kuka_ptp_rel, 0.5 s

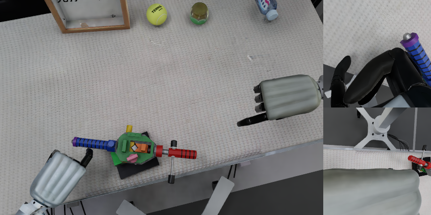R joints 42 -61 3 -66 -149 87 23, 274 -197 178, -27 24 -93, -4 96 26, 94, tips -23 73 130, -31 154 135, -29 87 77, -41 86 60, -60 81 54. L joints -33 -85 35 -82 92 98 48, 282 256 75, 23 -17 -96, 50 -82 27, 92, tips 24 73 132, 41 152 141, 36 84 80, 49 85 63, 64 81 53. Camera 154 62 770, 31 -8 -95, -22 -98 0

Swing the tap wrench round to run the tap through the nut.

R: GRIP(99.3)
L: PTP_REL {A1 -14.07, A2 1.74, A3 -0.60, A4 11.87, A5 -1.72, A6 -9.42, A7 -37.79}
L: GRIP(99.2)
